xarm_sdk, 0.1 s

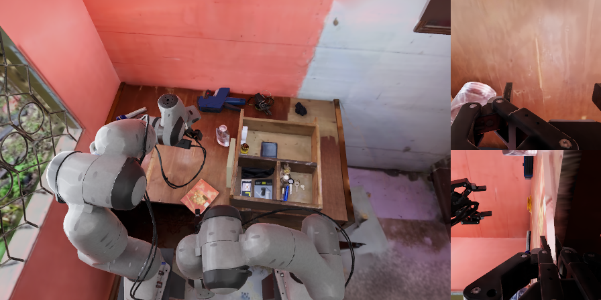R 233 113 8, 99 15 0, 0 0 -100, 8. L 534 165 146, 16 -7 -99, 25 97 -3, 88. Camera -134 -18 1224, 49 1 -87, 1 -100 0
right.set_servo_cartesian([233.2, 113.4, 8.4, -90.0, -0.1, -81.5])
right.set_gripper_position(75)
left.set_servo_cartesian([534.1, 164.5, 146.4, -178.5, 9.6, 166.0])
left.set_gripper_position(849)

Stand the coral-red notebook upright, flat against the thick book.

right.set_servo_cartesian([232.6, 112.8, 49.2, -90.1, -0.2, -81.6])
right.set_gripper_position(2)
left.set_servo_cartesian([533.9, 164.6, 146.4, -178.5, 9.6, 165.9])
left.set_gripper_position(850)
